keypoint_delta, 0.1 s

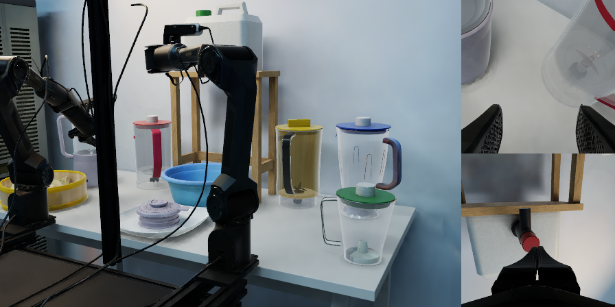R -126 -15 1341, 20 0 98, -98 -1 20, 0. L -419 234 1501, 27 64 72, 95 -28 -10, 45. Camera 421, 0 18 98, 100 1 0

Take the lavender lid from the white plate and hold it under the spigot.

L523522474522505478516505496
